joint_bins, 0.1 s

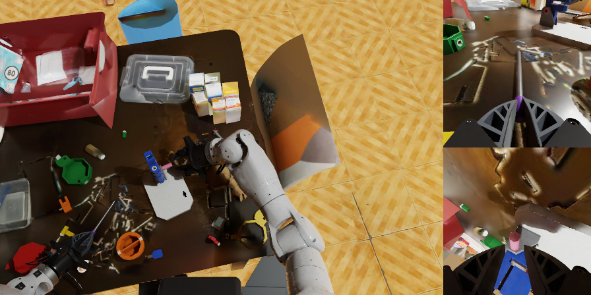R joints -52 -84 50 -59 155 19 -64, 465 132 84, 1 78 -63, -77 -39 -50, 24. L joints 94 -1 -14 -87 -73 -51 -14, 240 409 14, 74 -43 -52, -47 -88 6, 15. Camera 69 -40 1194, 38 2 -92, 1 -100 -1

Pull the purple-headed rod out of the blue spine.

128 128 128 128 128 128 128 67 128 128 128 128 128 128 128 0
